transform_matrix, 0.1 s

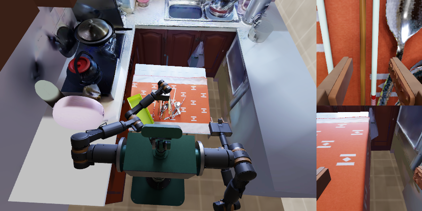R 358 -424 88, 94 1 -34, 1 -100 -2, 72. L 522 10 37, 4 0 -100, -5 -100 0, 30. Camera -177 9 1243, 48 1 -88, 4 -100 1
right matrix: 0.341 0.007 0.940 0.358 -0.017 -1.000 0.013 -0.424 0.940 -0.020 -0.341 0.088; gripper: 0.072
left matrix: 0.998 -0.051 0.041 0.522 -0.050 -0.999 -0.004 0.010 0.041 0.001 -0.999 0.037; gripper: 0.030

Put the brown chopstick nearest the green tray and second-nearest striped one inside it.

right matrix: 0.341 0.007 0.940 0.357 -0.016 -1.000 0.013 -0.425 0.940 -0.019 -0.341 0.086
left matrix: 0.998 -0.050 0.043 0.522 -0.050 -0.999 0.004 0.010 0.043 -0.006 -0.999 0.035; gripper: 0.028
